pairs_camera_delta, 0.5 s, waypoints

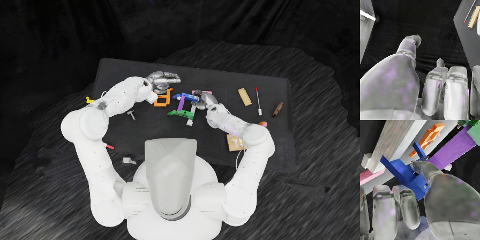R 70 -125 1325, -74 -4 67, -33 89 -31, 9, tips -39 -87 194, -40 -102 194, -24 -78 98, -3 -82 92, 18 -87 80. L -12 -190 1083, 99 12 12, -7 -36 93, 55, tips -51 61 200, -50 127 200, -25 75 101, -5 78 96, 15 80 86. Camera 1288, -1 -30 -96

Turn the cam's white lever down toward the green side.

R: rotation rx=+0.0 ry=+0.0 rz=+0.1 grip=-9 thumb thumb_x=+0 thumb_y=+1 thumb_z=+0 index index_x=+0 index_y=+0 index_z=+0 ring ring_x=+0 ring_y=+0 ring_z=+0 | L: position x=+9 y=+28 z=+118 rotation rx=+14.0 ry=-1.7 rz=+1.7 grip=+3 index index_x=+0 index_y=+0 index_z=+0 little little_x=+0 little_y=+0 little_z=+0
